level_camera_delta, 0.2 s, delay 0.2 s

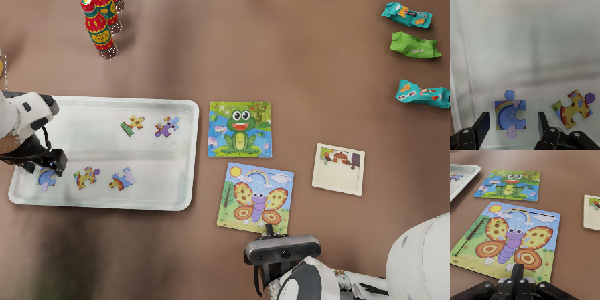R 80 841 205, -8 64 76, 100 1 10, 0. L -408 827 341, 1 100 -1, 99 -1 -11, 61. Camera 861, -1 91 42, 100 1 0

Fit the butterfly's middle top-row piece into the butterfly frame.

R505518496499501499500 L493501496500498501501
